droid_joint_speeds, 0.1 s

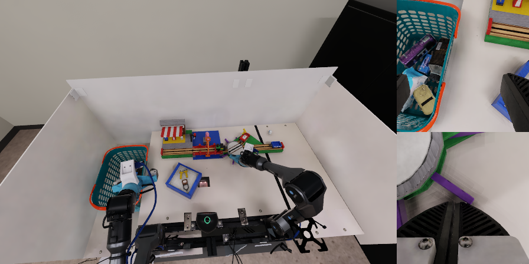R joints 25 96 -51 -32 39 78, 334 -212 25, 36 -20 -91, -46 -89 1, 0. L joints 2 39 -47 5 57 -7, 213 326 225, 70 12 -71, 17 -99 1, 90. Camera -68 77 866, 62 -3 -79, -7 -100 -1

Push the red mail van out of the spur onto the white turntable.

[-0.11, 0.01, -0.01, 0.02, -0.05, -0.12, 1.00, 0.00, 0.00, 0.00, 0.00, 0.00, 0.00, 0.03]
